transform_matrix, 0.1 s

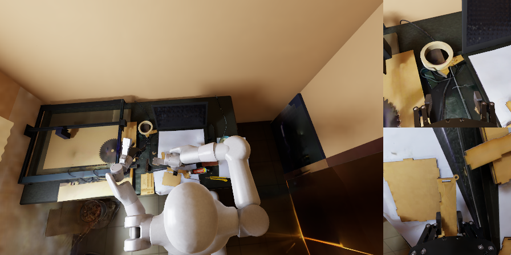R 301 91 46, -3 1 -100, 97 -26 -3, 24. L 460 323 148, 78 -24 -58, -27 -96 4, 71. Camera 63 2 1268, 41 -2 -91, -7 -100 -1
right matrix: 0.257 0.966 -0.029 0.301 0.966 -0.257 0.012 0.091 0.004 -0.031 -1.000 0.046; gripper: 0.024
left matrix: 0.570 -0.270 0.776 0.460 -0.126 -0.962 -0.242 0.323 0.812 0.040 -0.583 0.148; gripper: 0.071

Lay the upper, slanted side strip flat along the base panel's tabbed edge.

right matrix: 0.254 0.967 -0.022 0.303 0.967 -0.254 0.009 0.098 0.003 -0.023 -1.000 0.042; gripper: 0.019
